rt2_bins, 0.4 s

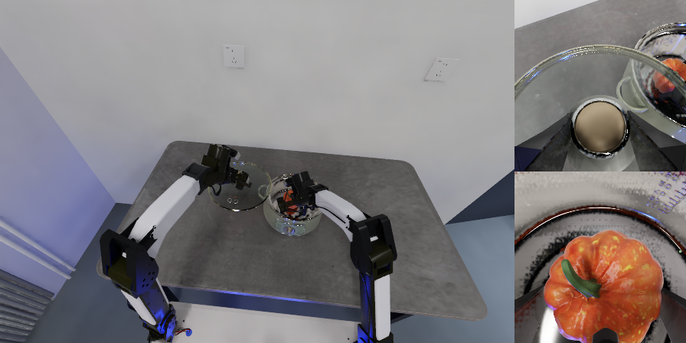R 483 -85 62, 43 19 -88, 41 -91 0, 87. L 444 129 251, 63 -35 -69, -48 -88 2, 44. Camera -90 37 855, 68 4 -73, 9 -100 3

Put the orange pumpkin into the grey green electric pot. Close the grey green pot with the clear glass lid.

0 124 126 149 129 123 128 0 128 128 128 128 128 128 255
